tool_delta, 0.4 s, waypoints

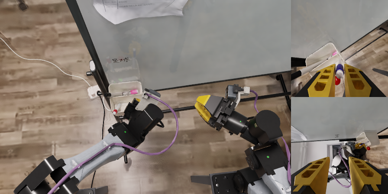R 158 727 201, -83 11 54, 8 99 -7, 39. L -14 893 246, 8 67 73, 89 28 -36, 15. Camera 1914, 0 96 29, 100 0 0

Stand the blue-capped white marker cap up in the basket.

R500500500500500500501 L476505516502496502485
